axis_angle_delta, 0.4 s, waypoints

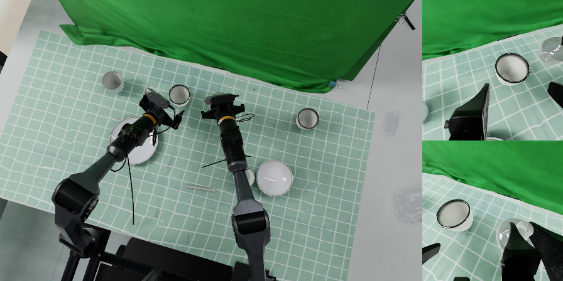R 578 -8 105, 72 35 -61, 44 -90 0, 24. L 510 155 99, 69 -22 -69, -31 -95 0, 100. Camera 209 -82 1299, 18 5 -98, 27 -96 0

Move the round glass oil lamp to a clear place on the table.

right position: 0.3 0.3 -0.1; rotation: 0.54 -0.84 0.05 1.4; gripper: 0.0
left position: 0.7 0.0 0.4; rotation: -0.17 -0.94 0.30 1.2
